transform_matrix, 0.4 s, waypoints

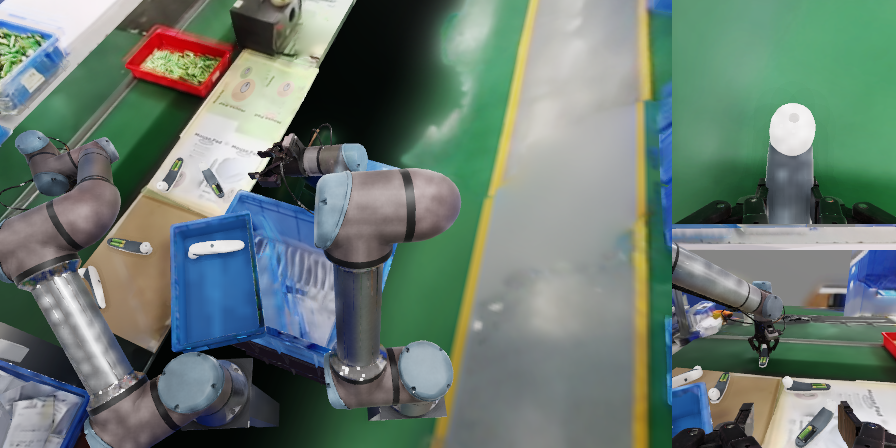R 565 143 291, 26 89 -37, 96 -28 0, 70. L 653 774 14, 0 0 -100, 96 -29 0, 33. Camera -127 -50 1181, 49 -2 -87, -5 -100 0
right matrix: 0.106 0.959 0.264 0.565 0.359 -0.285 0.889 0.143 0.927 0.000 -0.374 0.291; gripper: 0.070
left matrix: 0.291 0.957 -0.001 0.653 0.957 -0.291 0.003 0.774 0.003 -0.002 -1.000 0.014; gripper: 0.033

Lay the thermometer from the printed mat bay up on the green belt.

right matrix: 0.108 0.959 0.264 0.565 0.358 -0.285 0.889 0.143 0.928 -0.002 -0.374 0.291
left matrix: 0.291 0.957 -0.002 0.652 0.957 -0.291 0.004 0.775 0.003 -0.003 -1.000 0.011; gripper: 0.053
